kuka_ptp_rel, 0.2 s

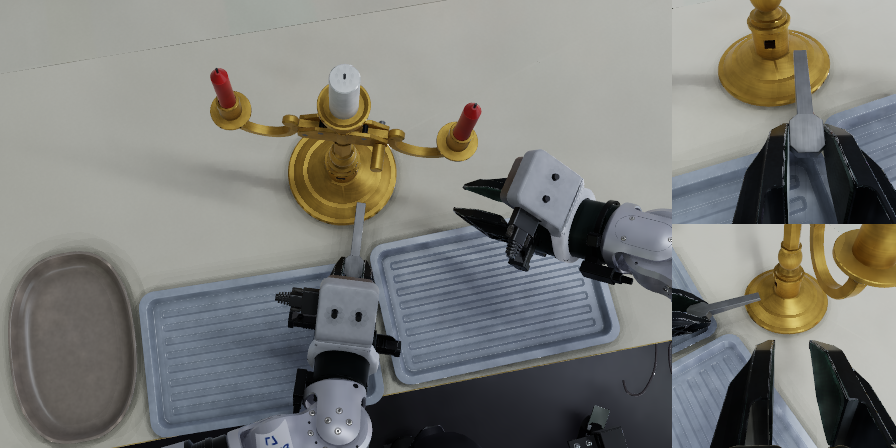R joints -32 -72 23 -19 60 29 22, 305 -104 105, 49 70 -51, 82 -57 0, 20. L joints -43 37 -72 -26 -59 10 68, 276 8 38, 86 -28 -43, -31 -95 0, 18. Camera 142 50 822, 22 -4 -97, -19 -98 0

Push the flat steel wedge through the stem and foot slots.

R: PTP_REL {A1 -0.07, A2 0.03, A3 -0.03, A4 0.16, A5 -0.21, A6 0.03, A7 0.09}
R: GRIP(20.4)
L: PTP_REL {A1 0.09, A2 -1.01, A3 1.11, A4 0.95, A5 -1.17, A6 0.02, A7 2.19}
L: GRIP(5.1)
